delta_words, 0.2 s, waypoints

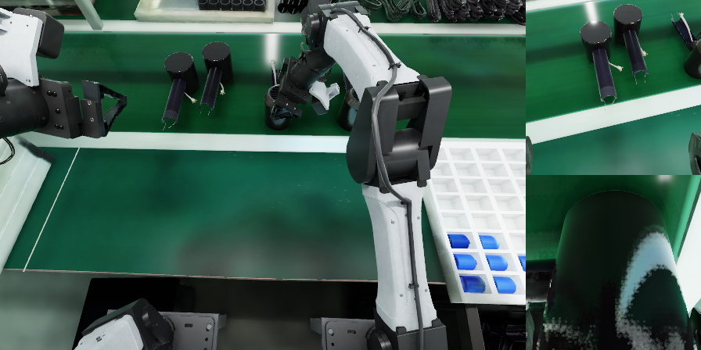R 32 499 459, -50 86 10, -17 1 -98, 98. L -260 286 277, 19 62 76, 97 0 -24, 97. Camera 571, -1 89 45, 100 1 0

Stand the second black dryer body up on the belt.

R right 23 up 28 tipaway 1 cw 1 open 1 L right 0 open 1
